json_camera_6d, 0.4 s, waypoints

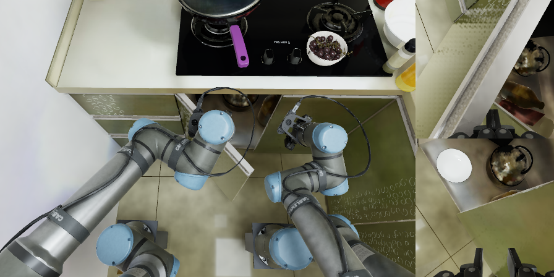R 318 -30 906, 1 -11 99, 51 -85 -10, 29. L 58 -28 823, 12 -2 99, 25 -97 -5, 0. Camera 1409, -1 -38 -93
{"right": {"position": [0.318, -0.030, 0.906], "rotation": [-0.859, -0.509, -0.052, 0.512, -0.853, -0.100], "gripper": 0.029}, "left": {"position": [0.058, -0.028, 0.823], "rotation": [-0.961, -0.254, 0.109, 0.249, -0.967, -0.050], "gripper": 0.000}}

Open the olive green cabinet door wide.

{"right": {"position": [0.319, -0.023, 0.928], "rotation": [-0.893, -0.446, -0.048, 0.449, -0.887, -0.106], "gripper": 0.029}, "left": {"position": [0.035, -0.016, 0.819], "rotation": [-0.961, -0.254, 0.108, 0.250, -0.967, -0.047], "gripper": 0.000}}
